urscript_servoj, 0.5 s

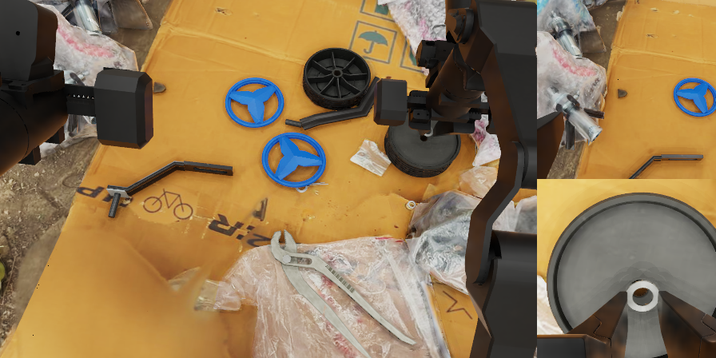R joints 2 139 125 -72 0 0, 490 -199 56, 9 0 -100, 3 -100 1, 15. L joints 0 69 75 -44 0 0, 349 211 300, 79 1 -61, 0 -100 -1, 86. Camera 80 -8 700, 42 5 -91, 13 -99 0
servoj([0.0269, 2.4183, 2.1885, -1.2514, 0.0067, -0.0052]) # right
rq_move(211) # right
servoj([0.0052, 1.1982, 1.3051, -0.7711, -0.0022, 0.0055]) # left
rq_move(0) # left

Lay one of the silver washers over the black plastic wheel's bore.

servoj([0.0287, 2.4045, 2.1312, -1.2068, 0.0055, 0.0036]) # right
rq_move(219) # right
